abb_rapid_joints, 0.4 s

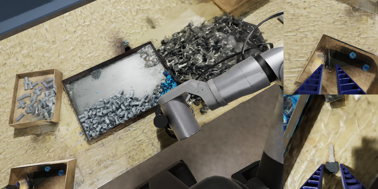R joints 55 -157 -69 -130 -100 62 59, 277 -158 13, 8 -16 -98, -88 -47 0, 31. L joints 2 80 34 -121 82 95 65, 341 414 107, 41 0 -91, -1 -100 0, 24. Camera 235 3 757, 25 -15 -96, -50 -87 1
T_ROB_R: MoveAbsJ [54.6,-157.1,-68.9,-129.9,-99.5,62.0,58.5], vmax, fine, tool0;
T_ROB_R: g_MoveTo 31.2;
T_ROB_L: MoveAbsJ [1.7,79.7,34.5,-121.2,82.5,95.4,65.1], vmax, fine, tool0;
T_ROB_L: g_MoveTo 24.5;

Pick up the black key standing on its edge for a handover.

T_ROB_R: MoveAbsJ [54.9,-156.8,-68.8,-129.8,-99.7,61.8,58.3], vmax, fine, tool0;
T_ROB_R: g_MoveTo 0.0;
T_ROB_L: g_MoveTo 25.5;
